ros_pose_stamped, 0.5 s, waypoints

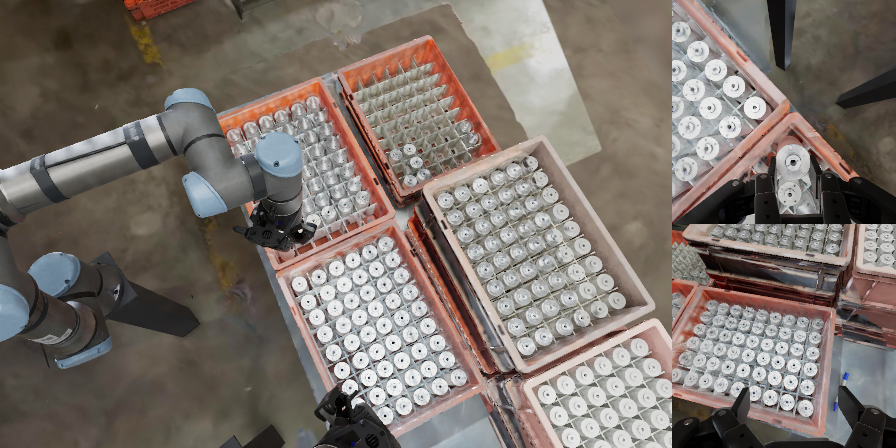R 375 -362 420, 52 2 -85, 0 -100 -2, 88. L 457 12 277, -18 -11 -98, -56 83 1, 35. Camera 370 -273 1265, 19 24 -95, 78 -63 0
right_pose: {position: {x: 0.3755, y: -0.3618, z: 0.4199}, orientation: {x: -0.963, y: 0.001, z: -0.270, w: 0.011}}
right_gripper: {position: 0.0876}
left_pose: {position: {x: 0.4574, y: 0.0125, z: 0.2766}, orientation: {x: 0.290, y: -0.951, z: 0.028, w: 0.104}}
left_gripper: {position: 0.0347}

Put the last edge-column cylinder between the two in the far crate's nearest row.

left_pose: {position: {x: 0.5089, y: 0.0150, z: 0.3993}, orientation: {x: 0.486, y: -0.868, z: 0.051, w: 0.094}}
left_gripper: {position: 0.0009}
